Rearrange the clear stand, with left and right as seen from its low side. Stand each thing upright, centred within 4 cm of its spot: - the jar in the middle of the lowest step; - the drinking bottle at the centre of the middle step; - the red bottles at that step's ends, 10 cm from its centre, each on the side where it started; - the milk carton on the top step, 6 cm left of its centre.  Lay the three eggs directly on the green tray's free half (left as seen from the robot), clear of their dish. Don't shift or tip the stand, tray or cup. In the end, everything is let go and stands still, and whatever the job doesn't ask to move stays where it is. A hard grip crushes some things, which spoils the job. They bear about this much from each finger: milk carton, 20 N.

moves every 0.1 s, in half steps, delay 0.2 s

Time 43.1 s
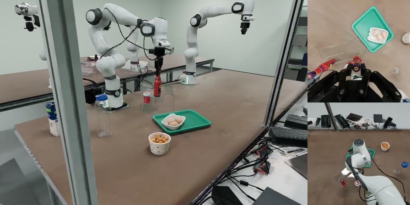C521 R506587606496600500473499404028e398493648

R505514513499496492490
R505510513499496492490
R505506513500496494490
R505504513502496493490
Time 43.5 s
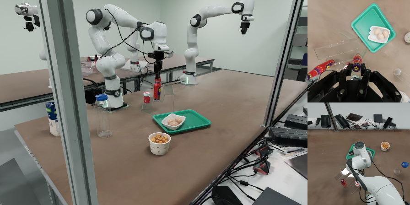C521 R505592606497600500473499404028e399493648

R507504512502496493490
R507502512502496493490
R506504511500496494490
R501504515500496494490
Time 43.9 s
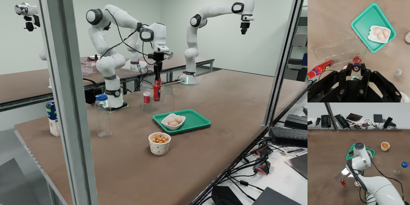C521 R505594606497600500473499404028e399493648

R497504520500496494490
R496504518500496494490
R496504518502496493490
R496504518502496493490
R496502518502496495490
R497502516502496495490
R497502516502496495490
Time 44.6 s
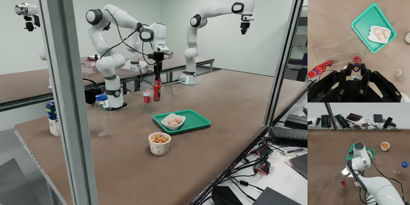C521 R505594606498600499473499404028e398493648

R497502516502496495490
R497502516502496495490
R497502516502496495490
R497502516500496496490
R496502512
R496502508
R498502505
R497502503
